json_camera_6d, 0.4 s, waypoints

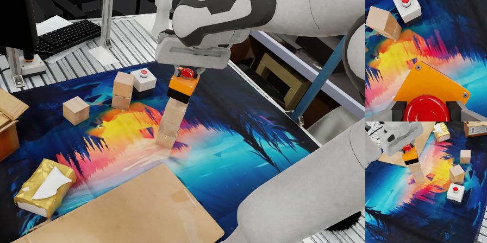R 13 -136 882, -24 70 67, 95 4 31, 39. Camera 789, 23 -69 -68
{"arm": {"position": [0.013, -0.136, 0.882], "rotation": [-0.193, -0.710, 0.677, 0.951, 0.035, 0.308], "gripper": 0.039}}

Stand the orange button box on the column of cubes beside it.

{"arm": {"position": [0.004, -0.120, 0.891], "rotation": [-0.239, -0.721, 0.650, 0.943, -0.012, 0.334], "gripper": 0.032}}
